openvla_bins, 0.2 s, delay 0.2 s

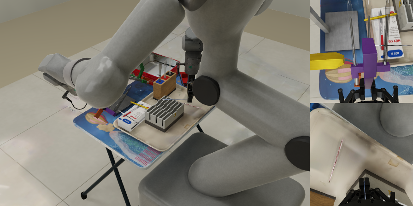R 144 -14 1306, 0 79 61, -4 61 -79, 1. L -217 6 1217, 36 41 84, 76 39 -52, 10. Camera 860, 0 -80 -61

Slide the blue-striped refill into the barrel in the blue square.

128 128 128 128 128 128 0 128 128 128 128 128 128 0
